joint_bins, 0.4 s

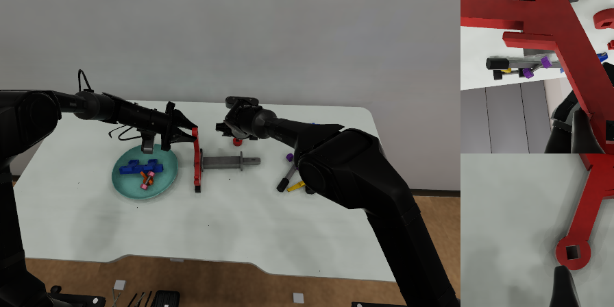R joints 35 144 -112 -31 40 60, 499 -17 81, 50 -2 -87, -5 -100 0, 53. L joints 0 132 -84 -72 60 -41, 447 123 133, 14 -83 -54, 99 8 14, 32. Camera 10 -9 658, 58 3 -82, 6 -100 0

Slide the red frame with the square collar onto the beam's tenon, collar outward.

129 134 124 127 127 130 133 128 128 128 128 128 128 0
